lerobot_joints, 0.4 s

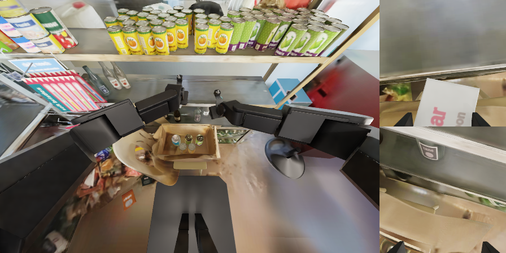R joints -50 31 85 -91 -69 -45 39, 598 -124 -260, 49 13 -86, 28 -96 1, 53. L joints 48 -18 -69 81 52 50 -57, 655 81 -222, 51 -5 -86, -11 -99 -1, 41. Torso joints 66. Base. Camera 217 25 244, 49 0 -87, 1 -100 1
{"right_j1.pos": -50.2, "right_j2.pos": 31.0, "right_j3.pos": 85.1, "right_j4.pos": -91.2, "right_j5.pos": -69.1, "right_j6.pos": -45.1, "right_j7.pos": 39.5, "right_grip.pos": 53, "left_j1.pos": 47.5, "left_j2.pos": -17.9, "left_j3.pos": -69.4, "left_j4.pos": 80.6, "left_j5.pos": 51.6, "left_j6.pos": 49.6, "left_j7.pos": -56.6, "left_grip.pos": 41, "t1.pos": 66.5, "forward.pos": 0.0, "left.pos": 0.0, "turn_left.pos": 0.0}

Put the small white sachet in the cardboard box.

{"right_j1.pos": -50.2, "right_j2.pos": 31.0, "right_j3.pos": 82.3, "right_j4.pos": -87.6, "right_j5.pos": -71.2, "right_j6.pos": -47.7, "right_j7.pos": 39.9, "right_grip.pos": 50, "left_j1.pos": 43.3, "left_j2.pos": -13.0, "left_j3.pos": -71.6, "left_j4.pos": 83.6, "left_j5.pos": 45.3, "left_j6.pos": 58.4, "left_j7.pos": -58.4, "left_grip.pos": 36, "t1.pos": 66.5, "forward.pos": 0.0, "left.pos": 0.0, "turn_left.pos": 0.0}
